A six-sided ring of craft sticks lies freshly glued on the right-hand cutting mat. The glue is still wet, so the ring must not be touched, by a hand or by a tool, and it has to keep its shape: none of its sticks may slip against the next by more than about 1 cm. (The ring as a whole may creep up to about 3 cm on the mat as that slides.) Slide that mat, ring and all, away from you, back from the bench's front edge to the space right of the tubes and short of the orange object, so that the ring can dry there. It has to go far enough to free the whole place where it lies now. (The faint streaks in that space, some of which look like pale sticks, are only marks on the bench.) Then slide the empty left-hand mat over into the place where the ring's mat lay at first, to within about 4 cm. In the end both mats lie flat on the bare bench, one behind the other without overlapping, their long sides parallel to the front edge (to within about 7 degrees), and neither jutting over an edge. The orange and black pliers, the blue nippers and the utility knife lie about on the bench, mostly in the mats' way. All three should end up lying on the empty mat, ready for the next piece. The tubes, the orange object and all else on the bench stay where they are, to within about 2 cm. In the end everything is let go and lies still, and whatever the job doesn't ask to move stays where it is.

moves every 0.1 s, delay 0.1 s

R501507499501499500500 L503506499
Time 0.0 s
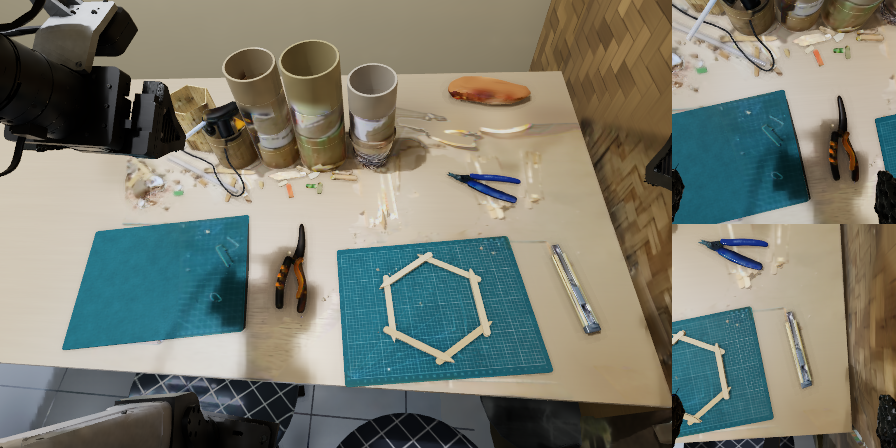C559 R577568300506590544599501484094 L443568320509589545598498483094

R502515499501498499500 L506511498501499500500
R504533497500495499491 L513526495495498501500
R507542497501493498491 L520533492491497501500
R510555498503490498486 L526544490488496502500
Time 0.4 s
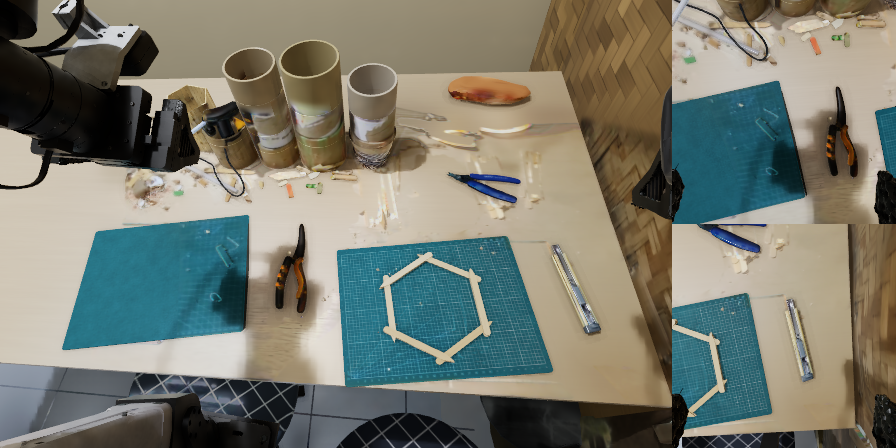C559 R577578298504592539599501485088 L446575319510591539598497482094

R511563501505487497491 L528553489486493502500
R512568504507485497487 L529560489485492503495
R513568507508483496491 L529561491486491503495
R514559510510484496488 L529564493485490504500
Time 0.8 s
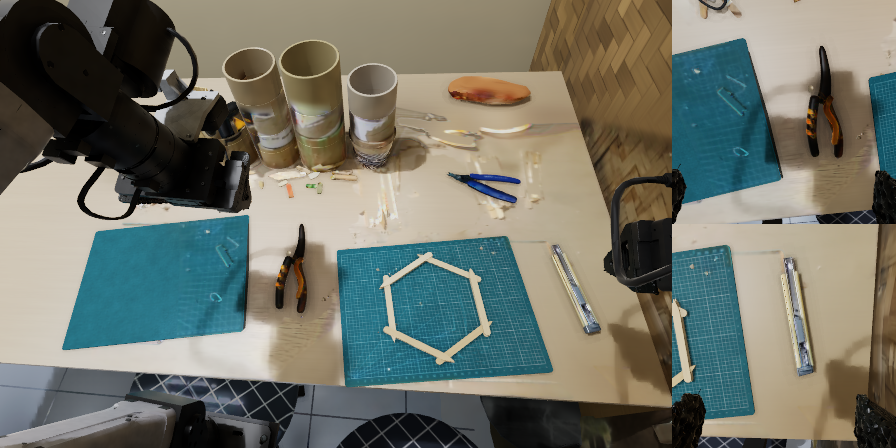C559 R579603293499594533600503493071 L457592314507597523598497482091

R513552512511485495493 L530564493485490504500
R511535514510487496494 L528558494487490504500
R509525514509489496500 L525553494489491504500
R507510514508492497500 L517538495492492503500
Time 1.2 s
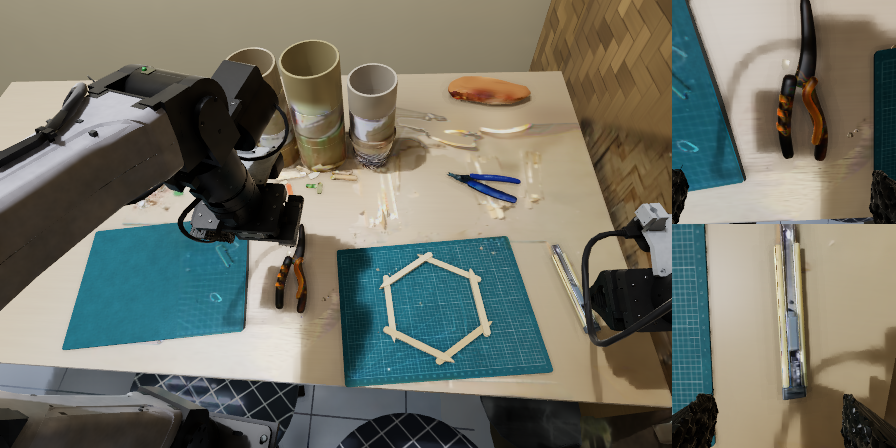C559 R582621292496594535600502504061 L468613311503600505599498487090

R504503511506495498500 L512528496494493502500
R501499508505496499500 L505514497497494502500
R500500505503497500500 L502508496497496501500
R499500503502498501500 L499505494497497502500
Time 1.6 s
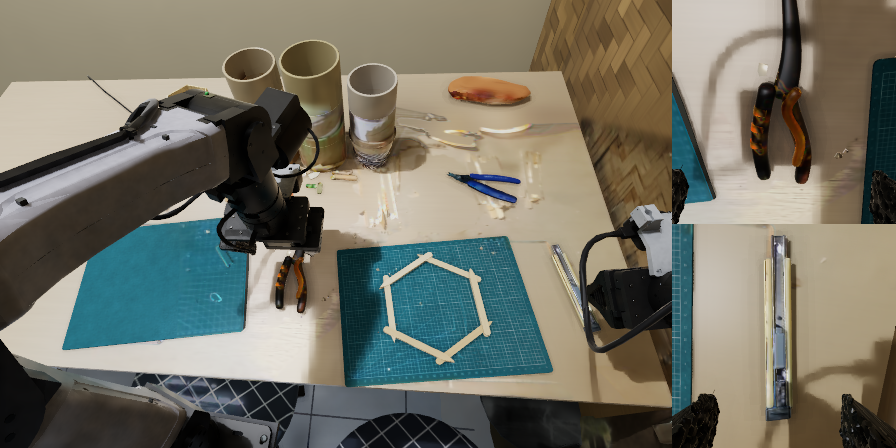C559 R583623294498592539600499508060 L472621311501600502600499492090

R498501502502498502500 L498504493497498502500
R498501501 L497504492496499502500
R499502501 L497504492496499502500
R499501500 L497504492496500502500
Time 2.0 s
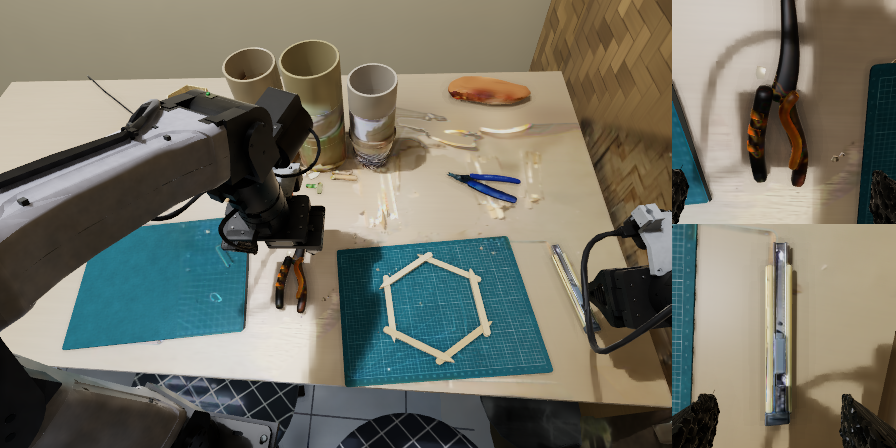C559 R583623294497591541600499510060 L472621311502600502600498494090

L497503493497500502500
L497502494497500502500
L497501495
L497500496
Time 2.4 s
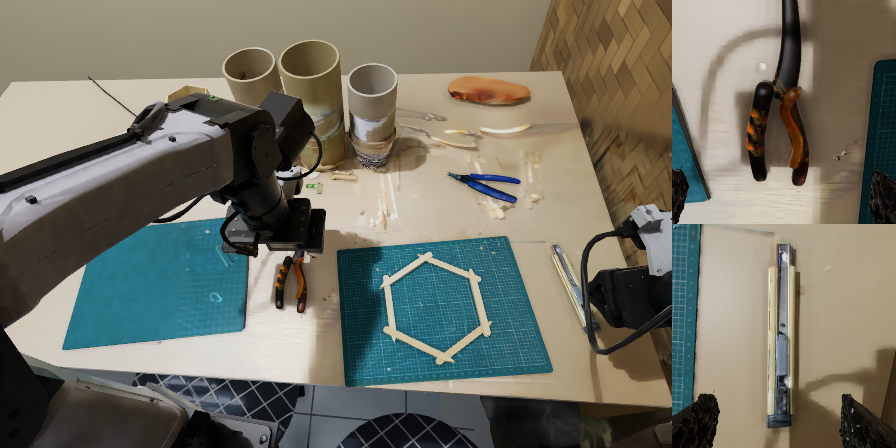C559 R583623295496591541599500510060 L472622311501600501600499494090

L498499496
L498499497
hold
hold
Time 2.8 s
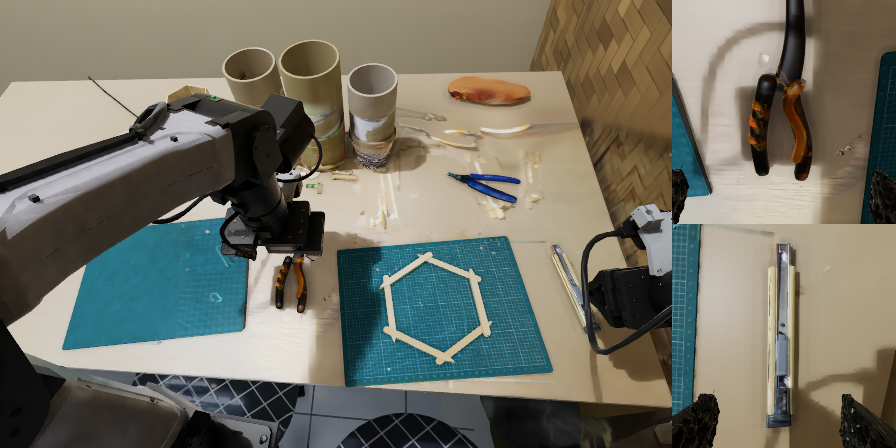C559 R583623295496591541599500510060 L472622310500600499600500494090

hold
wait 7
R500505502 L501505502
R499510503 L501510502
R499523508 L501525502501501499500
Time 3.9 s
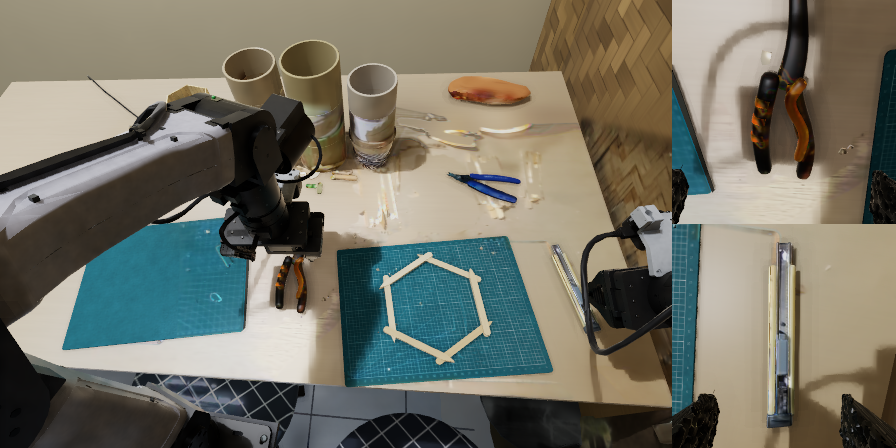C559 R583624294496591541599500510060 L471622309499600499600501494090

R499534514 L501539503501502499500
R500537518 L502545506502503499500
R501534522502500498500 L504543511504503498500
R504523523504501496500 L506534515506503497500
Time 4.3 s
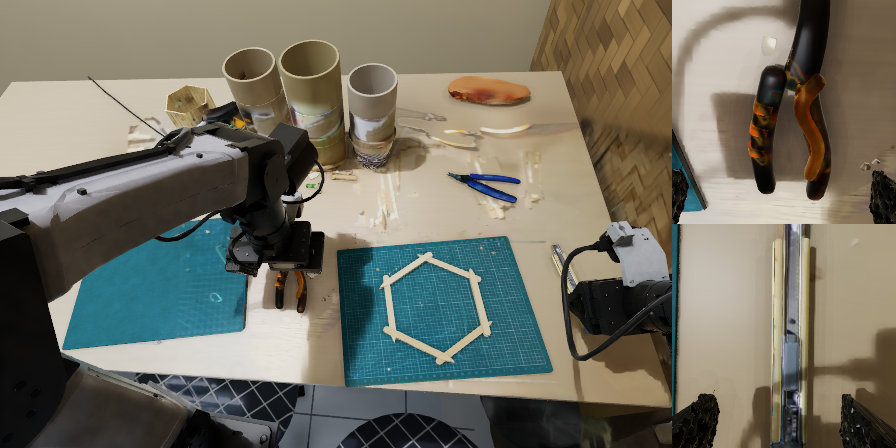C559 R581635295493592537599504511060 L470633306497600494600503494090

R505516521504501496500 L506527515507502496500
R505511517504502496500 L505520514507502497500
R504509514503502496500 L504516511506502497500
R502509510501501497500 L504512510504502498500
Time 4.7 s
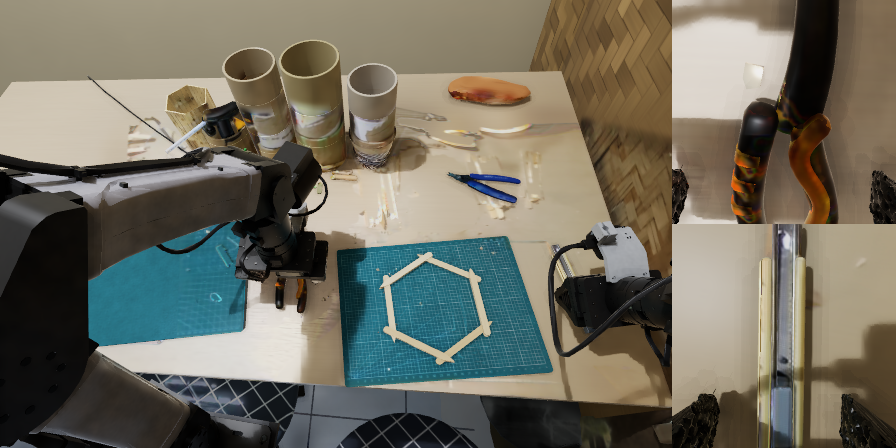C559 R582640300494591541599502511060 L471640308498600496600502493090

R500510506 L503510509504502498500
R499510502 L502508508503502498500
R498510499497501499500 L502508507503502498500
R498510498496501500500 L502508506503502498500
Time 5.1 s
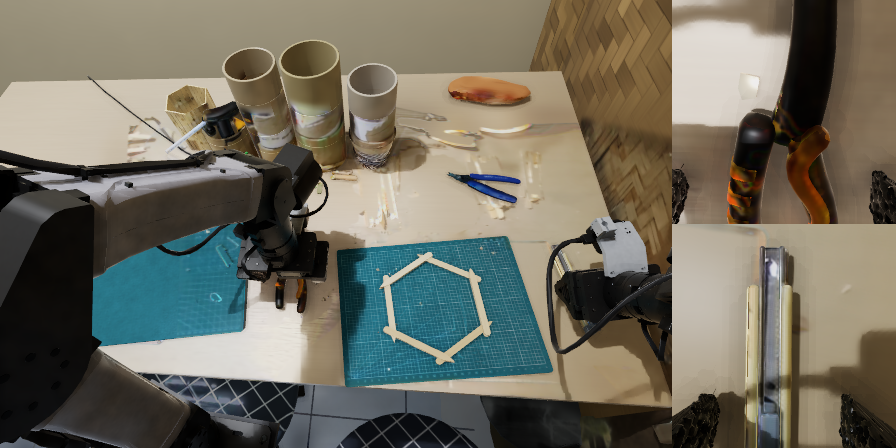C559 R583640302496590544599499511060 L471641308498600497600501493089

R497510497496501500500 L502508506503502498500
R497510497496501500500 L502508506503501498500
R497510497496501500500 L502508506503501498500
R500500500500500500500 L500500500500500500500
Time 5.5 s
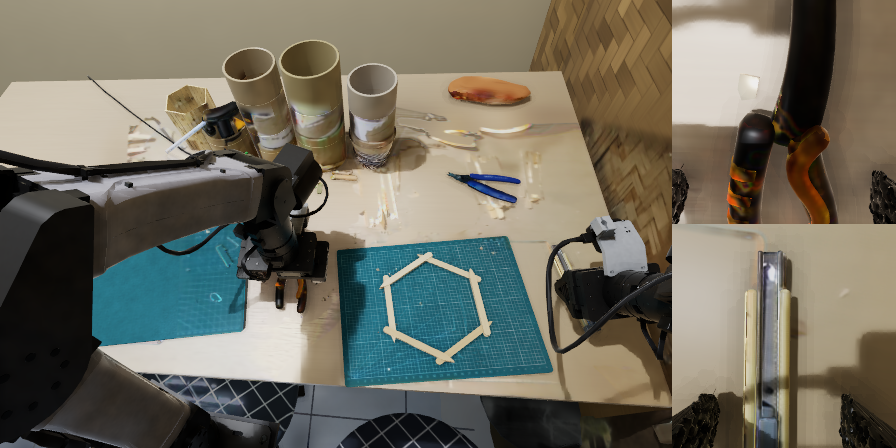C559 R583640303496590544599499510060 L471641308498600497600501492089

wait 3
R500500500 L500500502
R500499499 L500499502
R500499499500500500476 L500499502501500500473
R500499500500500500476 L500499501501500500473
R500499499500500500469 L500499501501500500468
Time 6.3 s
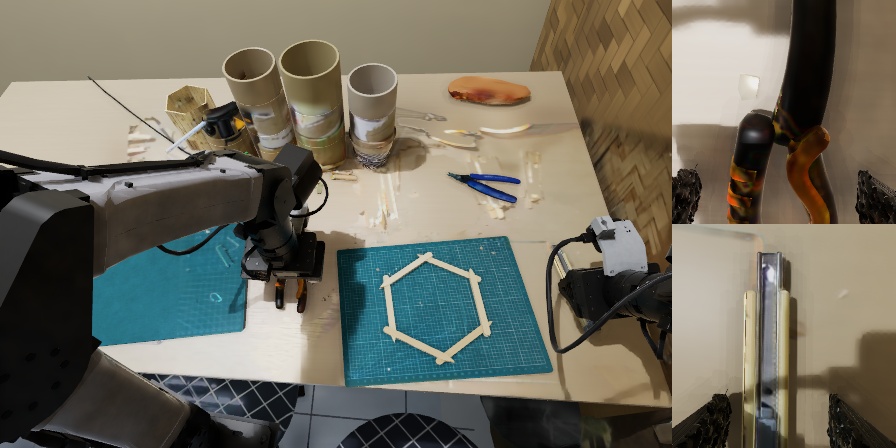C559 R583640303496590544599499510043 L471641308498600497600501492070

R500499500500500500481 L500499501500500500481
R500499499500500500483 L500499501500500500483
R500500500499500500490 L500500501500500500487
R500500500500500500479 L501500501500500500476
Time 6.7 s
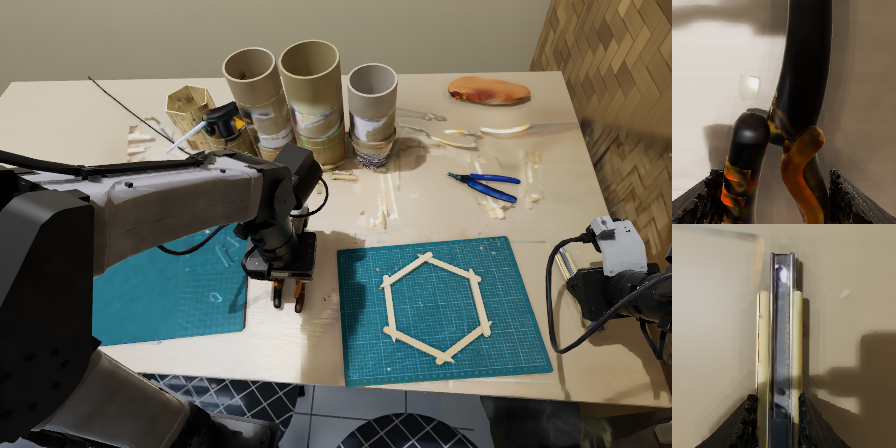C559 R583640303496589545599499511021 L471641308498600497600502492051

R500500500500500500480 L501500501500500499477
R501496498500500500480 L501496501500500499460
R500492496 L501491501500500500460
R498483493 L500481501500500500460
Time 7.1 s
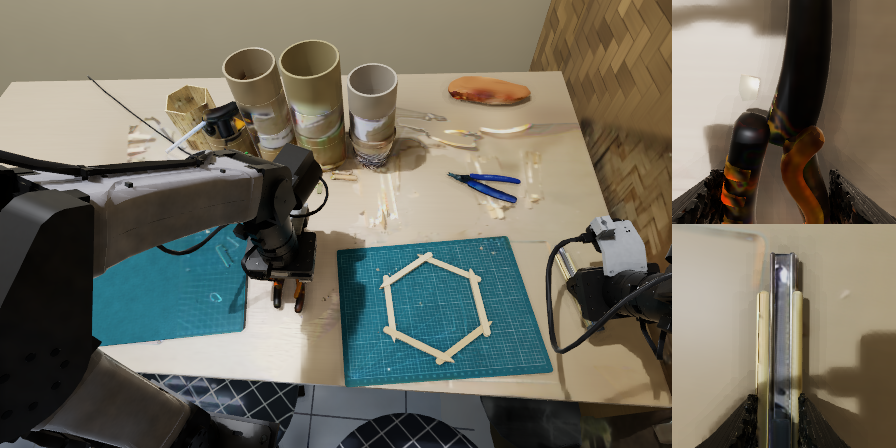C559 R583640303496589545599499511021 L471641308498600497600502492051

R498474491500498500490 L499471501
R490468499500493499490 L486466500
R483466510501488499490 L475463498501499499490
R469471529502480499490 L454469495501498499490
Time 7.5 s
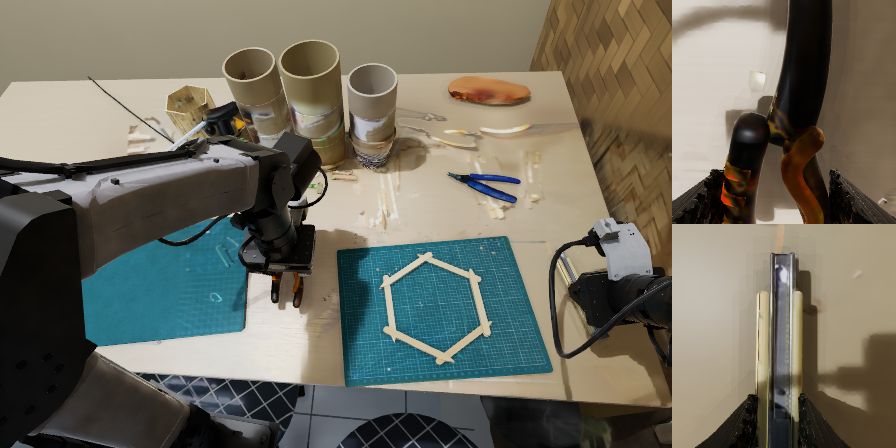C559 R581636300494591542599501513021 L470636309498600496600502493051

R455477542503474499490 L442476494501498499490
R446485550502470500490 L433484491500499500490
R443491552501470500490 L429492486498501500490
R441491552502471501490 L428496483497503500490
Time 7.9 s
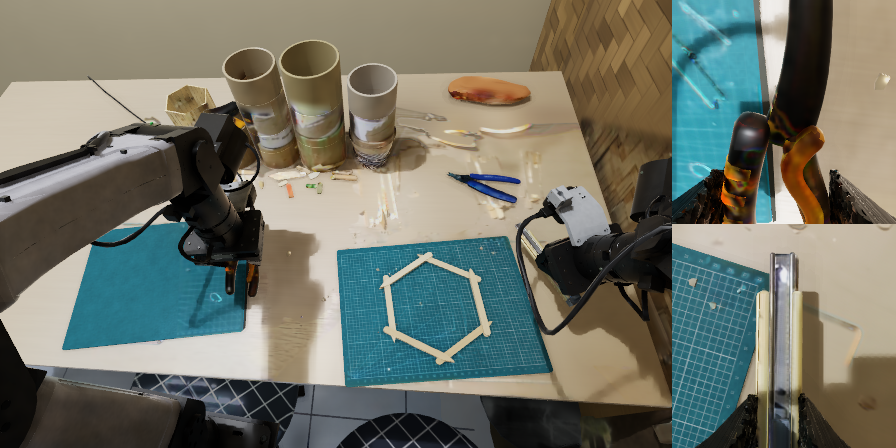C559 R567632312484591539593500538021 L451629311499600499600501503051

R439489551503471501490 L429496484498504500490
R435488548503473502490 L431495486500505500490
R432489544503475503490 L432494487500506500490
R429490537502479503490 L435495490500506500490
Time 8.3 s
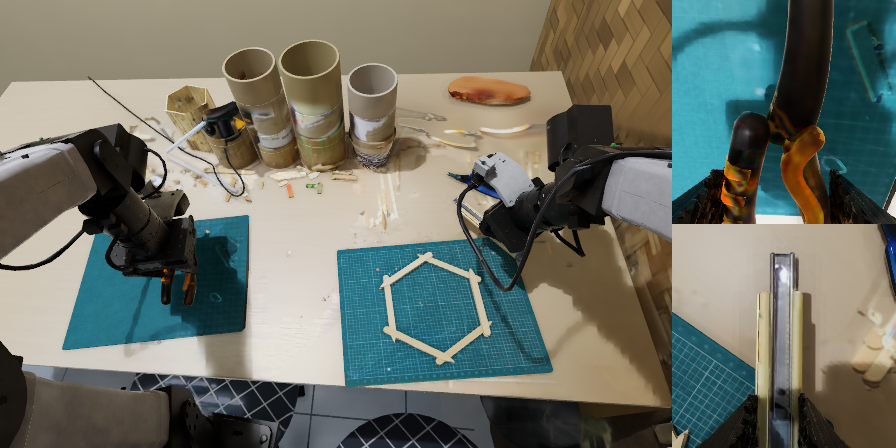C559 R548631327475591533578499563021 L426629307499600497600501510051

R427491532501482503490 L436496495501506500490
R424491526501487503490 L448505498500506499490
R423491521501491503490 L459513499501506499490
R424492511500499502490 L476521502502507500490
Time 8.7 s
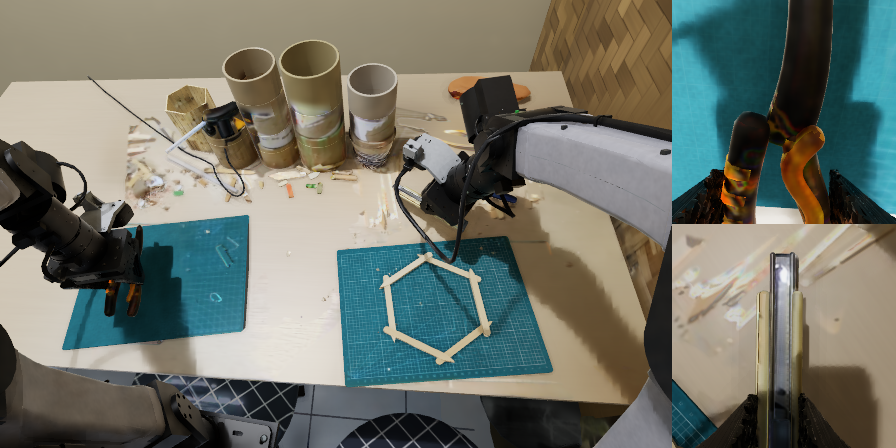C559 R524631337467590528563498578021 L406630303500600495599500512051

R425493507500505501490 L484525507504506501490
R427493500500512501490 L491523509504505502490
R428492497501517501490 L495522505503503501490
R429491493502523501490 L497516503503502501490
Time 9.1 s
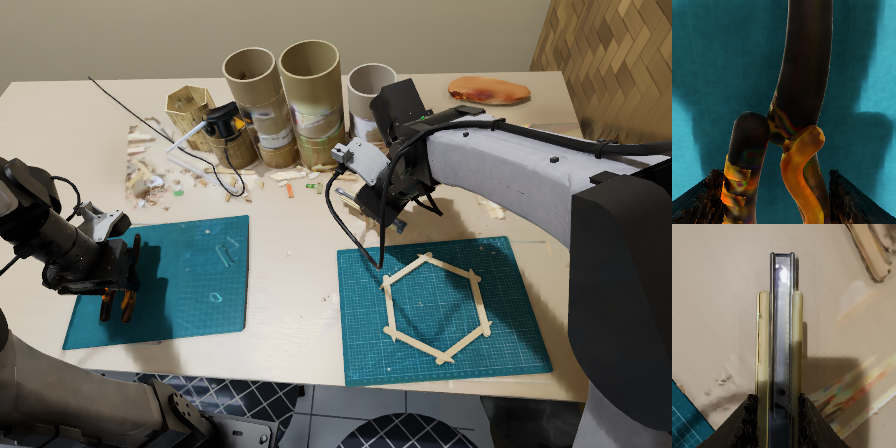C559 R499631335467591525562500579021 L402636304500600495600500508051

R429490493503528501490 L497511503503501501490
R430489490504532502490 L497507503
R432489487505535502490 L498505502
R437490481504539501490 L498505501502501500514
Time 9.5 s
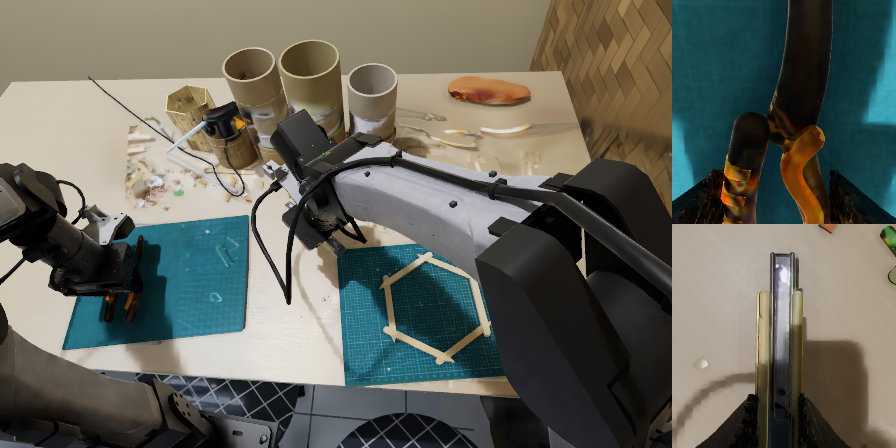C559 R475631327474592530575500566021 L401638304500600496600501507051

R440491477504541501490 L499505501501501500509
R445493475503542500490 L499505500501501500513
R451496474503542499490 L500505500
R464504482503538498490 L500504499
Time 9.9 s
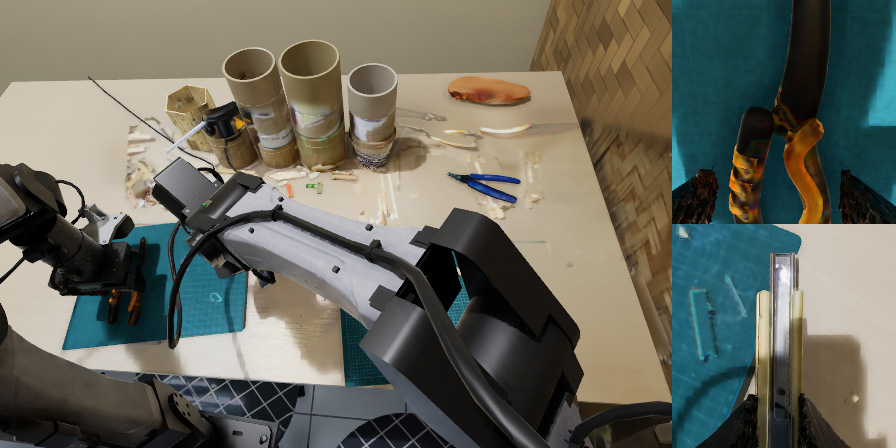C559 R452629317484591539592499540021 L401639305499600497600501507062

R477511488503533497490 L500503500
R495520500502525496490
R504524509502518496490
R509520513503512496490
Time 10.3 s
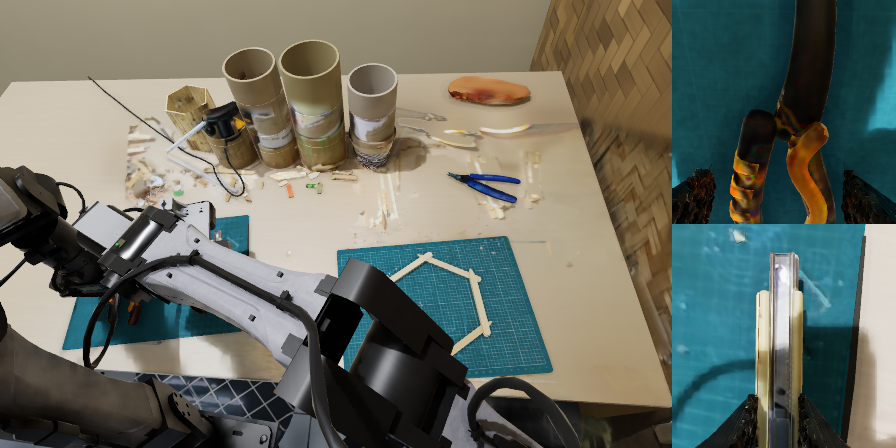C559 R440634312494591542599500516021 L400640304499600497600501506064

R507513515504508497490
R504504516505505499490
R503500515505504499490
R504500514504504499490
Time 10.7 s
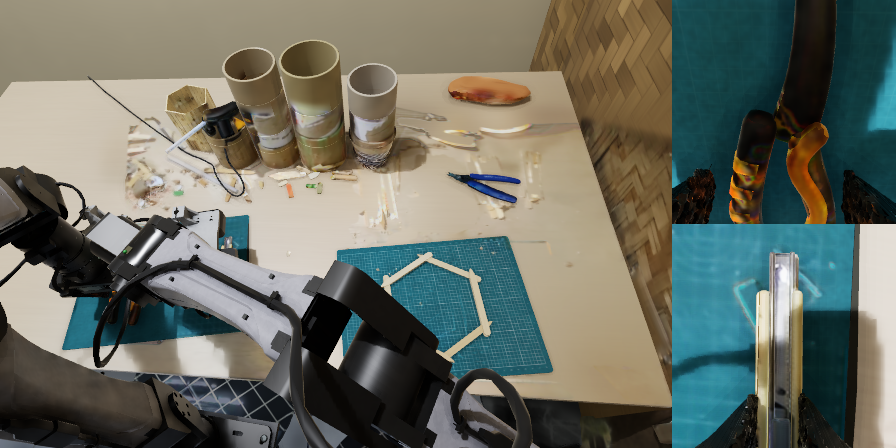C559 R442639312498591541599497511021 L400640304499600497600501506064

R503500513504504499490
R503500512504503499514
R503500512504503499512
R503500511504503499516
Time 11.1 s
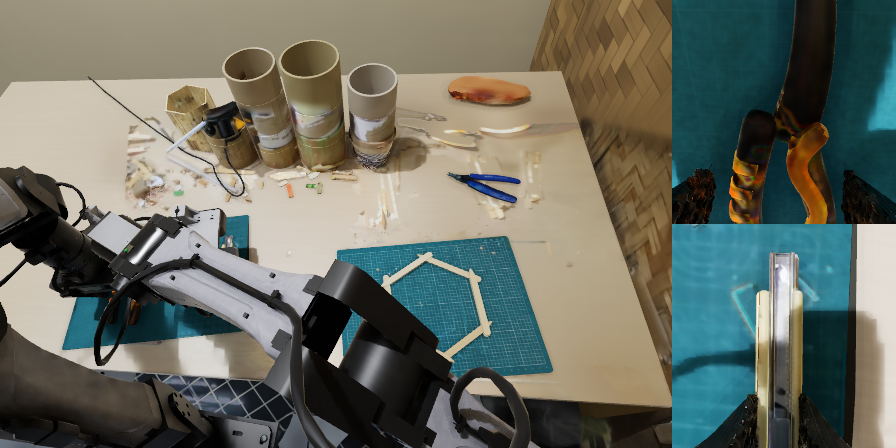C559 R442639313498591541599497510026 L400640304499600497600501506064

R503500510503503499506
R502500507503502499500
R501500503
hold
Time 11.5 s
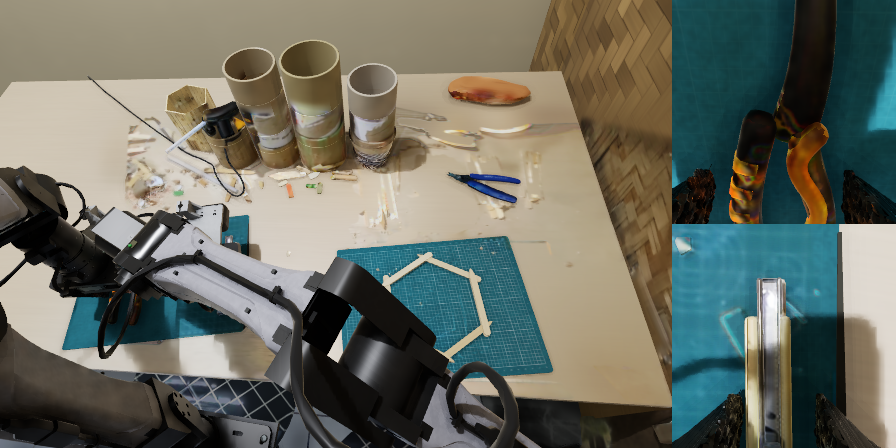C559 R443639316500590544600496508037 L400640304499600497600501506064

hold
R499501498
R499501498
R499501498
R499501498
R499501498
hold
R500497497 L501496499
R500493496 L501492499
R504485491498497500500 L499482500500497500500
R507477486498495499500 L498473501500495501500
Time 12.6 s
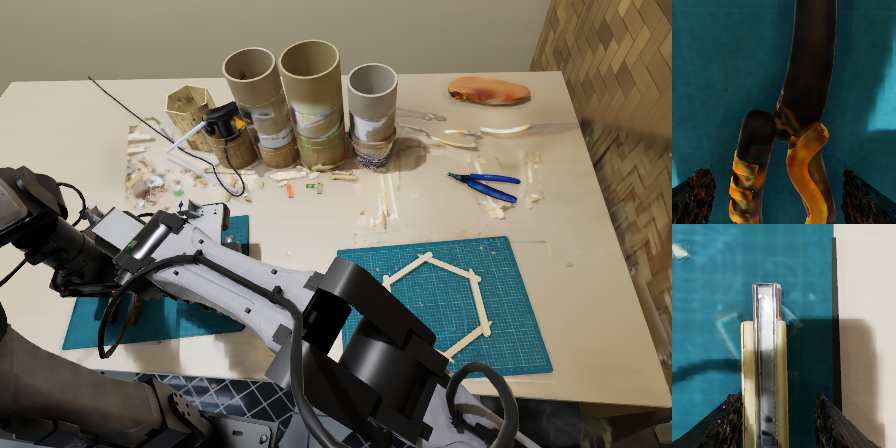C559 R443639316501589545600496507037 L401640304499600496600501506064

R517470480495484497500 L490465504501485504500
R526463475493474496500 L483462506503475508500
R536461473490459496500 L475466507504460512493
R538461475489448499500 L468470506505448515493
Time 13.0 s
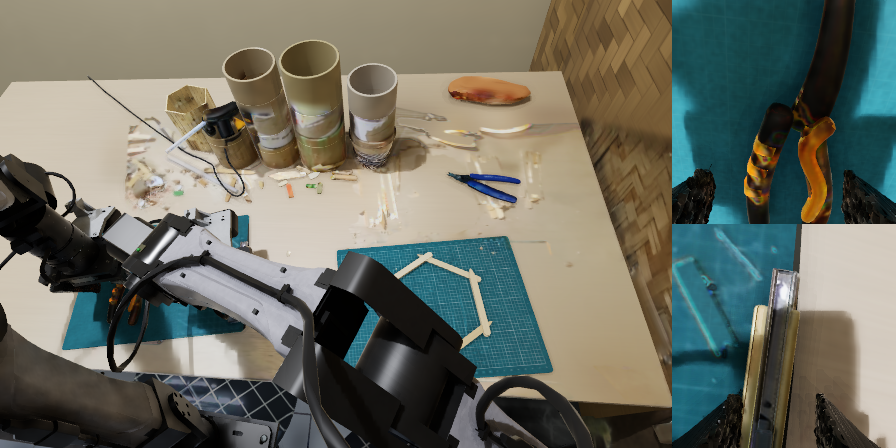C559 R451637310504592539597487520037 L398634306498600496598503519062

R542467480489440502500 L462474507508440517491
R542472482490435505500 L459477507510436518495
R539476479492431508500 L456480508512434519493
R536477476494429511500 L453482512515433520495
